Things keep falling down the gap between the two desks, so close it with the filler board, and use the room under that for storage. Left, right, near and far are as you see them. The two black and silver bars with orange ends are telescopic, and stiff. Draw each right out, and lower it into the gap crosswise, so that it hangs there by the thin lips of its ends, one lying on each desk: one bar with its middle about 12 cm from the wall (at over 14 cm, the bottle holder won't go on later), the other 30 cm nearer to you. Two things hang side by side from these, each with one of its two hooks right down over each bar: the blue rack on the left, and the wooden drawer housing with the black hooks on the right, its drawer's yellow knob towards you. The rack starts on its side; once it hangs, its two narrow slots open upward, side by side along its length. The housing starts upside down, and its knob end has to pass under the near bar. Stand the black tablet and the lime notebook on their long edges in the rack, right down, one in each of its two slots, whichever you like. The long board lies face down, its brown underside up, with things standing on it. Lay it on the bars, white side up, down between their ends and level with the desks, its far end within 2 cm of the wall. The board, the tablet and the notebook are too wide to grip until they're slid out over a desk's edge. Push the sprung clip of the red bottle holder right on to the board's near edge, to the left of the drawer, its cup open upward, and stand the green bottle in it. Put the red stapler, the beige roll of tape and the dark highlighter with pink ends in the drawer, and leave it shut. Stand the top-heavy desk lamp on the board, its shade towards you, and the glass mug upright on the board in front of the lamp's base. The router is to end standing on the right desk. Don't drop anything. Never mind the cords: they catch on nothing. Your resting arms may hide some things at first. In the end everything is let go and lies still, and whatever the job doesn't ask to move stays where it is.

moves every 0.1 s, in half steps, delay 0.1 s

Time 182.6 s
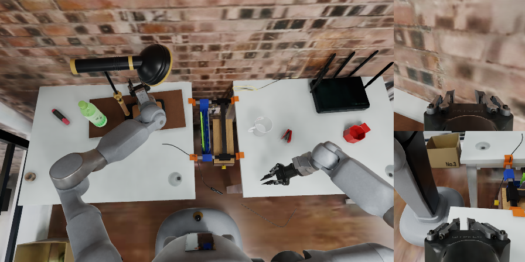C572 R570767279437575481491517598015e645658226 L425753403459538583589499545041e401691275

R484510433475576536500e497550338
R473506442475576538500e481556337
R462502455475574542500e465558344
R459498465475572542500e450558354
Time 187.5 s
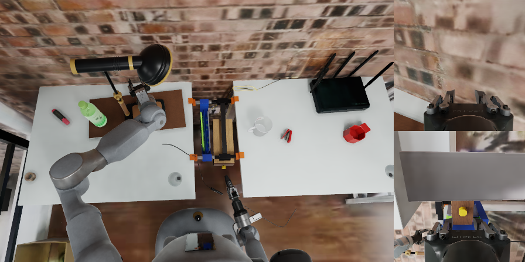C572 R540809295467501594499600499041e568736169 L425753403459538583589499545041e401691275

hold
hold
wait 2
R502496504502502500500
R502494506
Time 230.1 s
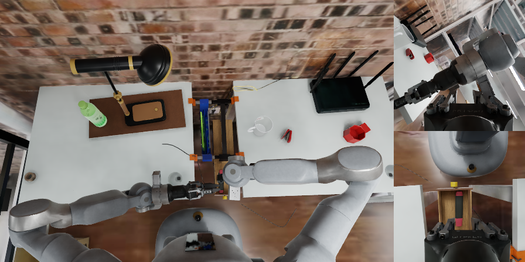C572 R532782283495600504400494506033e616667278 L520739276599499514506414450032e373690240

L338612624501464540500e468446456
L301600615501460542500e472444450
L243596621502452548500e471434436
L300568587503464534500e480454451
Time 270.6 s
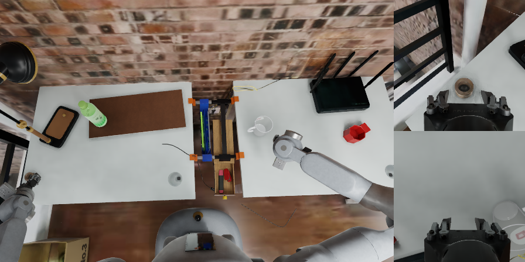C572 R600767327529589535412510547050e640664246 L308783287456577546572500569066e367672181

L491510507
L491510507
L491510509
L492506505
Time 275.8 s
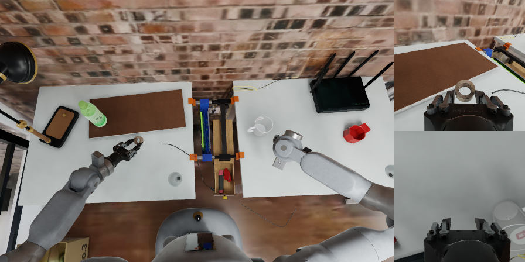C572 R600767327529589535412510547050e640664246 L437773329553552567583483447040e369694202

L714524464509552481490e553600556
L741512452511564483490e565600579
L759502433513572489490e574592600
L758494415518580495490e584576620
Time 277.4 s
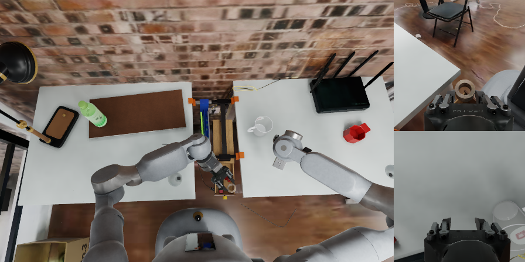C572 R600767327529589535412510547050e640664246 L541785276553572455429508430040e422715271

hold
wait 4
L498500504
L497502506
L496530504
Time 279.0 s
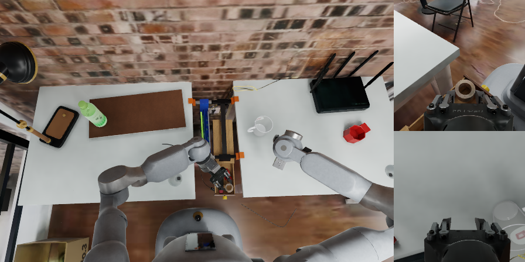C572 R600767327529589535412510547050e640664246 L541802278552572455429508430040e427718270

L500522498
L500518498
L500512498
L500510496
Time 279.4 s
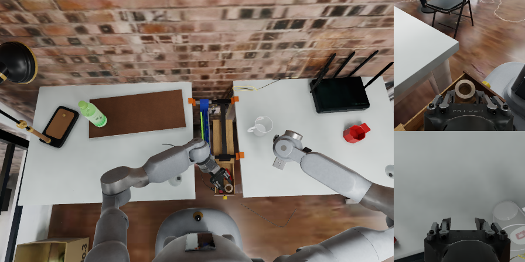C572 R600767327529589535412510547050e640664246 L541806278552572455429507430040e428719270

L502512498
L502516496
L500514498
L500508498
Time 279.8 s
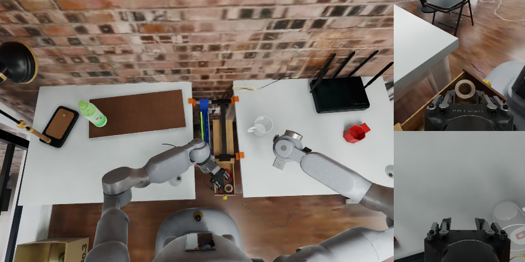C572 R600767327529589535412510547050e640664246 L541809278552572455429508430040e429720269

hold
hold
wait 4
L500500500500500502514
L500500500500500502511
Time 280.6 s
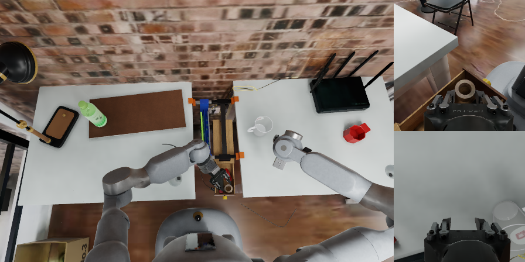C572 R600767327529589535412510547050e640664246 L541809278552572455429507430040e429720269

L500498500500500500509
hold
hold
hold
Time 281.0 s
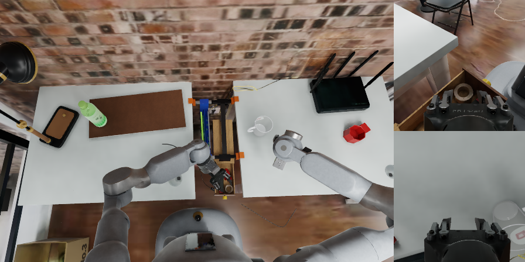C572 R600767327529589535412510547050e640664246 L541809278552572455429507430049e429720269

hold
L500466500
L500432500
L504402500
L505394492
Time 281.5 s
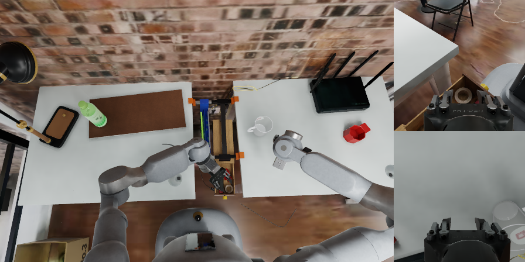C572 R600767327529589535412510547050e640664246 L540801278552573455430506429049e426718270

L507386485
L507382481
L505428488
L503476494e493486509
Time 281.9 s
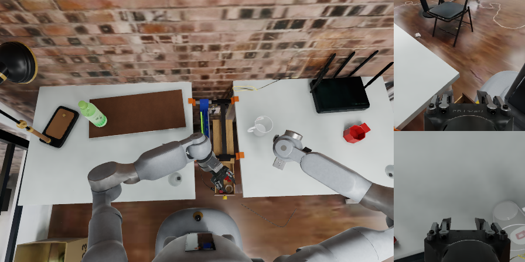C572 R600767327529589535412510547050e640664246 L541779276552572455429507429049e421712273

L498502496e496492504
hold
hold
hold
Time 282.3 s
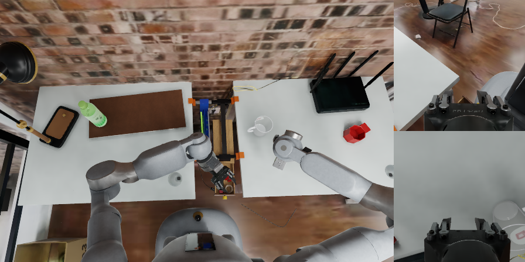C572 R600767327529589535412510547050e640664246 L541778275552572455429507430049e419711274

hold
L502498500500498498500e496502496
L504494504495490492500e483506487
L507486509489480485500e466514471
L502480522484468477500e450522454
L497472538482458471500e435524439
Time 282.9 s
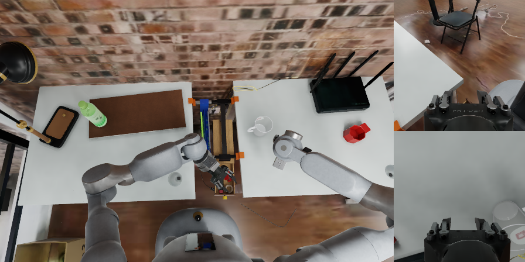C572 R600767327529589535412510547050e640664246 L542776277563565458438509422049e415712269

L481468558479448470500e426520426
L461464581479440468500e417514412
L428468604479430470500e412504401
L394472625480422474500e409490393
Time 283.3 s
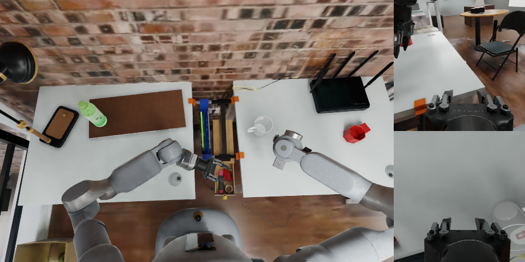C572 R600767327529589535412510547050e640664246 L536769292589543481477506403049e399715253

L355478636482418477500e411474389
L315482642485416483500e413456389
L276490635485414489500e417438392
L247490621490412495500e426422400
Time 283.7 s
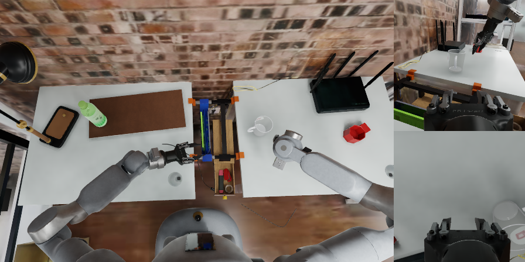C572 R600767327529589535412510547050e640664246 L503764321589529534538492408049e380708231

L231490598490416501500e435406411
L229482574490422505500e444396428
L236472556493426511500e455390445
L254466536495434512500e467390461
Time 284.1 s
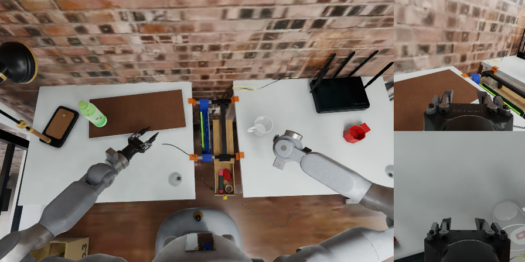C572 R600767327529589535412510547050e640664246 L445762341552534578585487449049e367689214

L283460520495442512500e476394476
L312460507495448512500e485400489
L348458500497458512500e492410501
L381464498497466510500e497424506
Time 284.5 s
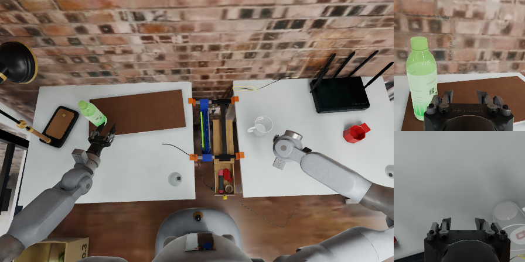C572 R600767327529589535412510547050e640664246 L396753345508541591600496493050e362666210

L407470496497472508500e501440508
L441476495498482506500e501454510
L470486498498490504500e501472510
L490496499e500492504
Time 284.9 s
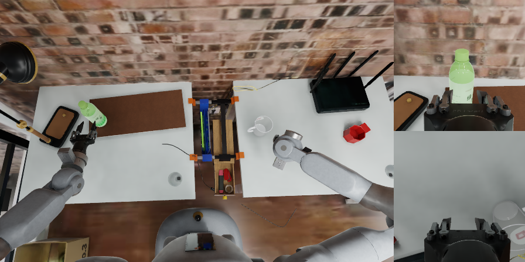C572 R600767327529589535412510547050e640664246 L382748344493542590600500508049e362656211

hold
hold
hold
hold
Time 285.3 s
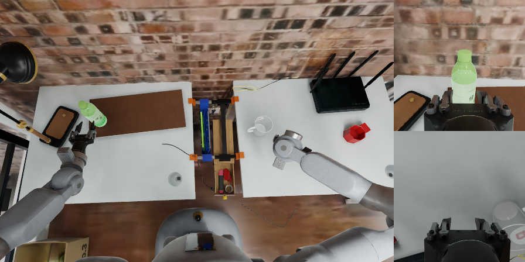C572 R600767327529589535412510547050e640664246 L381748344492542590600501509049e362655211

L500498500500500500540
L498496500500498500540
L498496500500498500534
L500498502500500500515
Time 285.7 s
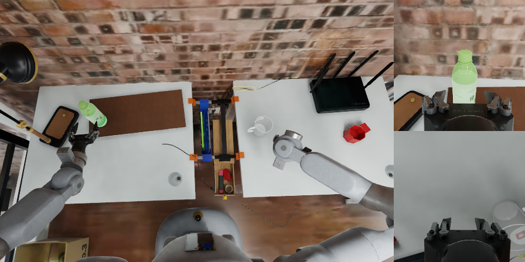C572 R600767327529589535412510547050e640664246 L381747344491542590600501510084e362654211

L500500502500500500506
hold
L496510528
L494520553
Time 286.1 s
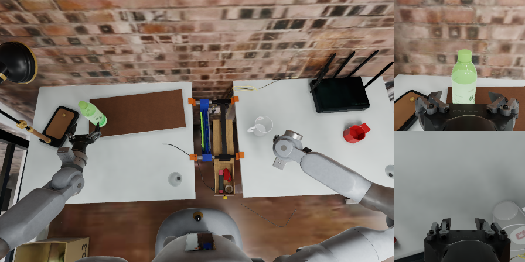C572 R600767327529589535412510547050e640664246 L382748345491543590600501509094e362657211

L488518545
L485510539
L489512537
L491512535
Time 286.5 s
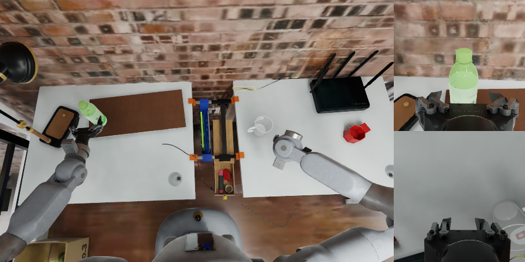C572 R600767327529589535412510547050e640664246 L381752354492543590600501509094e363675208

L492512527
L494512521
L495508510
L495506508
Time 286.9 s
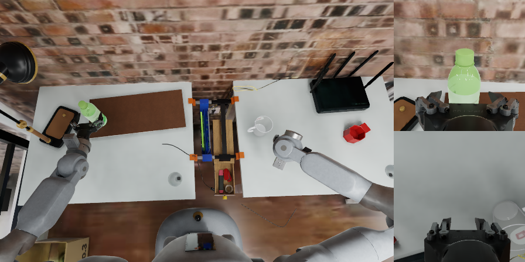C572 R600767327529589535412510547050e640664246 L380754359491542590600501509094e365685209

L497508512
L497510512
L497508512
L497508512
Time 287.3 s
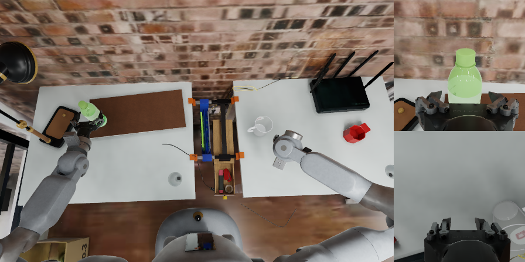C572 R600767327529589535412510547050e640664246 L380755361491542590600501510094e366688210

L498506506500500500460
L498504500500500500460
L498504500500500500460
L498504500500500500460
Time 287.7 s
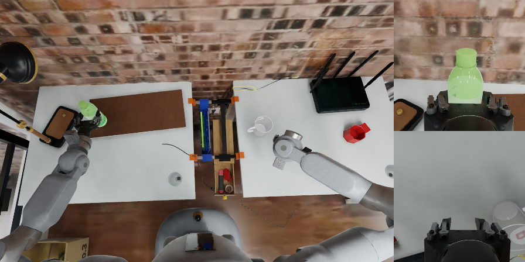C572 R600767327529589535412510547050e640664246 L380755363491542590600501509064e367689211

L498504500500500500460
L498504498500500500460
L500504498500500500460
hold
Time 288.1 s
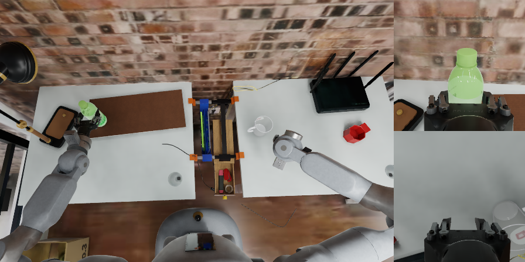C572 R600767327529589535412510547050e640664246 L380755363491542590600501509062e367689211

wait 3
L500490500
L500478500
L500442500
L502408504
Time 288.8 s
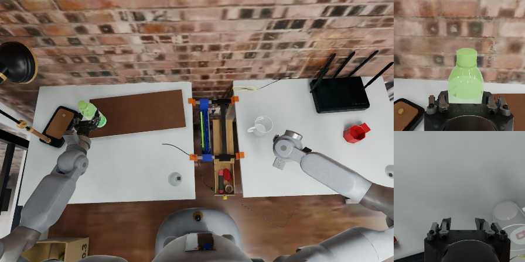C572 R600767327529589535412510547050e640664246 L379754362491543590600500510062e366687211

L505428508
L510472503
L508496499
L504494502
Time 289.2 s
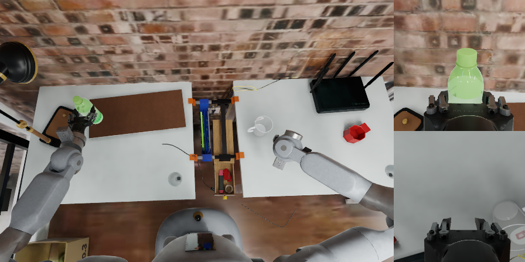C572 R600767327529589535412510547050e640664246 L379744362491542590600501510062e364681210

L502492502
L502492502
L502492502
L500494502
L500496502
hold
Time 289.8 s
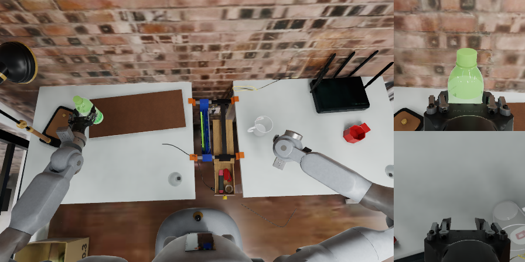C572 R600767327529589535412510547050e640664246 L380744362491542590600501509062e364681210

hold
L504498502e502506500
L516498505502500496490e506520498
L530500504503502492490e511540491
L538502501505502492490e517558485
L532498497507500489490e524570476
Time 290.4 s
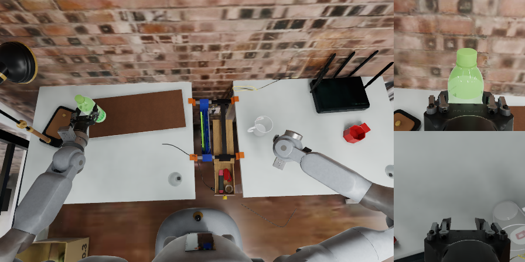C572 R600767327529589535412510547050e640664246 L383742363493540591600497509062e366687209

L519498490507496487490e533582465
L494496478507490487490e544588454
L467498463507484487490e553588439
L433504443505476490490e562582427
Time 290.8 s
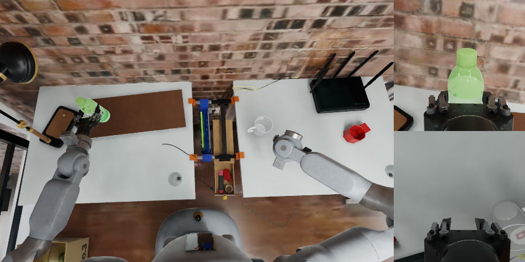C572 R600767327529589535412510547050e640664246 L385741361491536593598489513062e374703200

L399512420503470494490e569574416
L373520394500466496490e577562407
L353528366496462500490e582548403
L345530344492460503490e584534403
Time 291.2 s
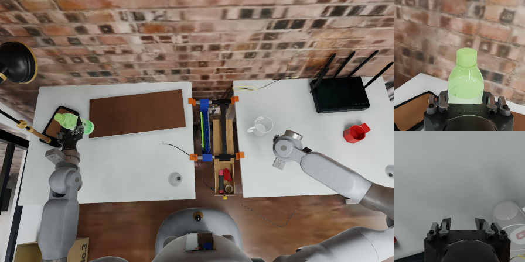C572 R600767327529589535412510547050e640664246 L362744342472535589592485535062e389717183

L349532326488460505490e583522407
L361524319487462507490e579510415
L381520323485466507490e570502426
L405512343487470507490e559496441
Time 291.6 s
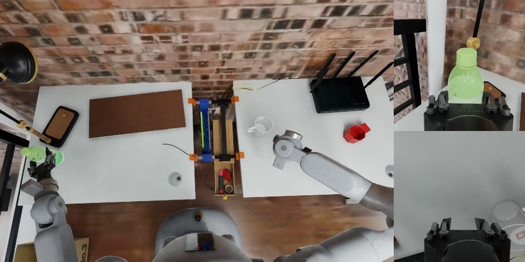C572 R600767327529589535412510547050e640664246 L332750306447540575579493560062e405722166

L432508377491478507490e545494456
L462504425494488504490e526494474
L488502471e509498489
L500500496
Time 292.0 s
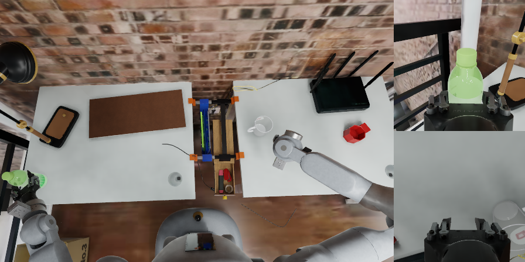C572 R600767327529589535412510547050e640664246 L319751285436541564571500571062e413721157

L502504500
L502504498
L502504498
L502504498
L502504498
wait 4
L500500500498498498490
L500498500
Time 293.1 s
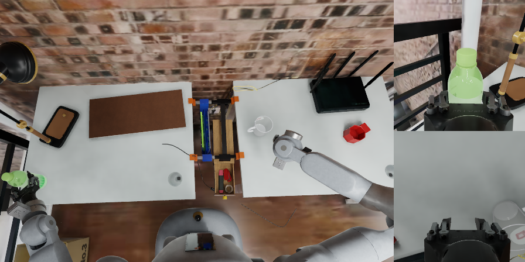C572 R600767327529589535412510547050e640664246 L319752284436542564570500571062e413721157

L500504504e481482493
L498516502e479478490
L498530496
L498526494
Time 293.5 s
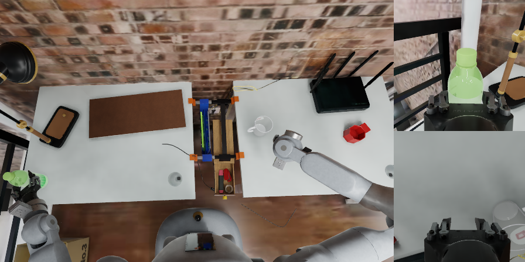C572 R600767327529589535412510547050e640664246 L320753285436542564570500571063e411719156

L498520496
L498516496e488488495
L498516496e486486495
L498516496
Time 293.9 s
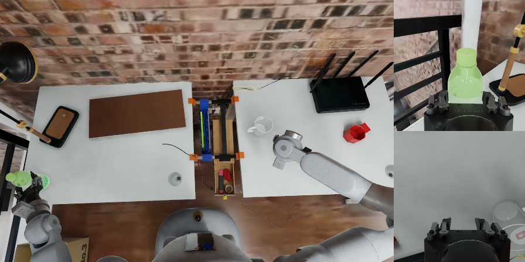C572 R600767327529589535412510547050e640664246 L320756285436542564570499571063e410718156

L498518498
L498510498
L498504498
hold
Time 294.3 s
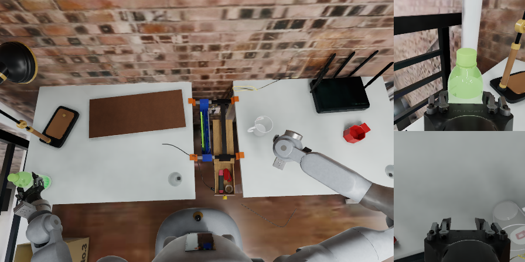C572 R600767327529589535412510547050e640664246 L320758285436543564570500571063e409717155

hold
L498500498500498500524
L498500498500498500524
L498502500500500498521
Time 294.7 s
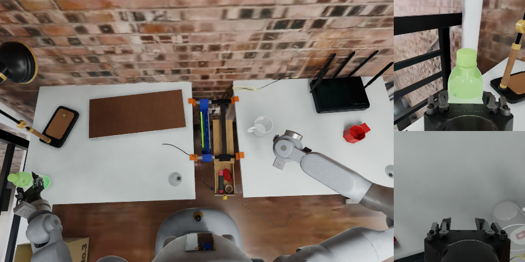C572 R600767327529589535412510547050e640664246 L319758285435542563570500572072e409717155

L500502500500500498507
hold
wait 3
L518488480
L535476465
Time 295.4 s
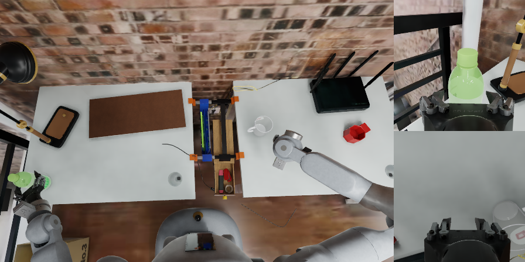C572 R600767327529589535412510547050e640664246 L320758284435543563570499572085e410717155

L541474463
L527480482
L523486484
L522486480e510476473
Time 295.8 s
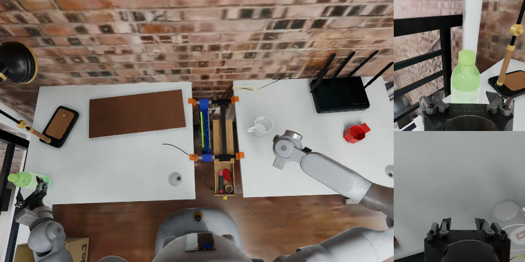C572 R600767327529589535412510547050e640664246 L326754278435543563570499572085e415714149

L522488478e508474473
L517486485
L513490489
L511490491
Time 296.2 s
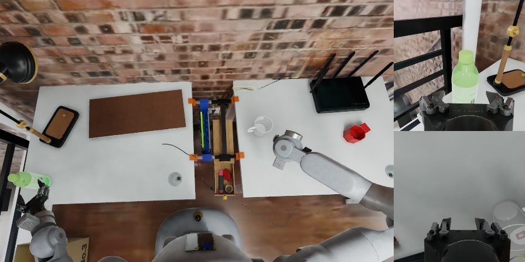C572 R600767327529589535412510547050e640664246 L329752275436543563570499572085e417711145

L511492489
L511494489
L511494489e501480486
L509494493e497480486
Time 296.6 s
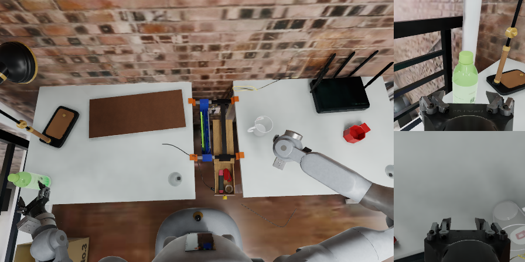C572 R600767327529589535412510547050e640664246 L331751272435543563570499572085e419709143

L506496498
L504498502
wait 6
R511504493498504500500e502498494
R540508475492514503500e508494477
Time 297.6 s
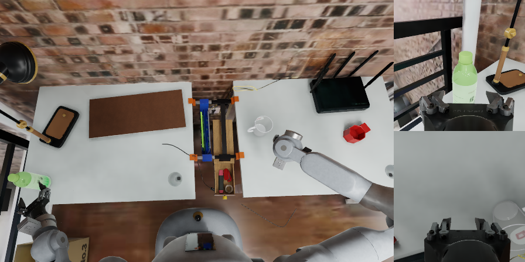C572 R600768327529589535412510547050e640664245 L332750272436543563570499572085e419707141

R580516445486526505500e516488455
R609520415483540507500e524486430
R621526386477550514500e525486410
R617528362476558522500e523490394
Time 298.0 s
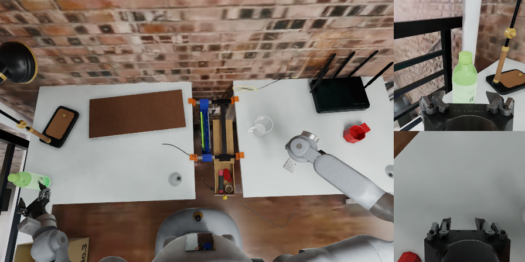C572 R616771313529594518424511564050e643662235 L332750272436543563570499572085e419707141

R602530345476568530500e518498378
R569534338479572538500e510508371
R537534340481574544500e499516366
R502532353486574549500e487530365
